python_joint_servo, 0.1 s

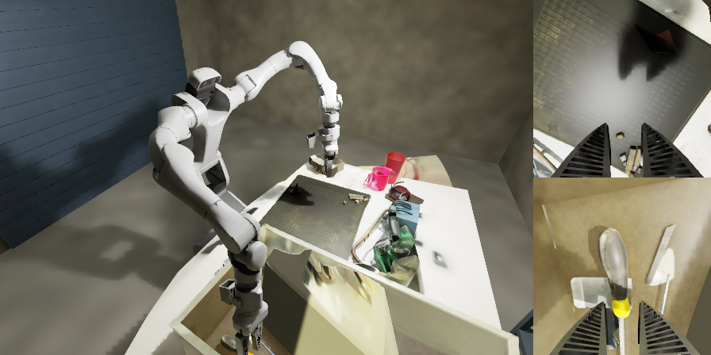R joints 31 -53 -128 -58 -63 58 17, 424 -540 42, 16 -24 -96, 10 97 -22, 41. L joints -70 48 149 -112 -13 -11 -63, 326 246 194, 8 5 -100, -54 84 0, 41. Base. Camera 657 -818 900, -44 70 -56, 84 54 0
right.servo_j([0.534, -0.925, -2.241, -1.015, -1.101, 1.020, 0.301])
right.gripper.move(0.041)
left.servo_j([-1.218, 0.845, 2.595, -1.959, -0.219, -0.195, -1.093])
left.gripper.move(0.041)
base.move(0.000, 0.000, 0.000)

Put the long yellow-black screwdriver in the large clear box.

right.servo_j([0.544, -0.930, -2.241, -1.029, -1.101, 1.020, 0.312])
right.gripper.move(0.042)
left.gripper.move(0.042)
